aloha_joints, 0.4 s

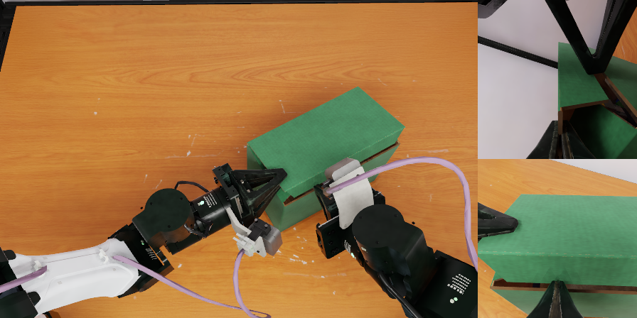R joints 50 46 32 -17 19 11, 225 -117 184, 76 42 -49, 48 -88 0, 0. L joints -52 89 30 59 9 71, 245 -54 198, 48 -87 0, -29 -16 -94, 2. Camera -7 -6 850, 40 2 -92, 0 -100 -2
[-0.907, 1.546, 0.516, 1.038, 0.156, 1.237, 0.03, 0.871, 0.798, 0.552, -0.297, 0.323, 0.193, 0.00]

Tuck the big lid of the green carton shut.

[-0.923, 1.545, 0.512, 1.043, 0.148, 1.227, 0.00, 0.866, 0.802, 0.552, -0.270, 0.331, 0.190, 0.00]
